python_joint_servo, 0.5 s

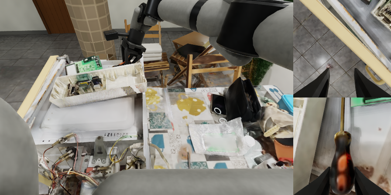R joints -80 -10 -62 -35 16 11 -86, 557 133 324, -28 36 -89, 91 38 -13, 32. L joints -70 96 -52 -97 33 40 -72, 415 483 430, 27 -21 -94, -62 -78 0, 36. Torso joints 700. Base. Camera 66 58 649, 69 -1 -72, -1 -100 1
right.servo_j([-1.398, -0.174, -1.080, -0.606, 0.273, 0.193, -1.503])
right.gripper.move(0.032)
left.servo_j([-1.227, 1.680, -0.910, -1.687, 0.583, 0.697, -1.265])
left.gripper.move(0.036)
torso.move(0.700)
base.move(0.000, 0.000, 0.000)

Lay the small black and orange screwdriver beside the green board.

right.servo_j([-1.383, -0.179, -1.087, -0.604, 0.268, 0.190, -1.489])
right.gripper.move(0.047)
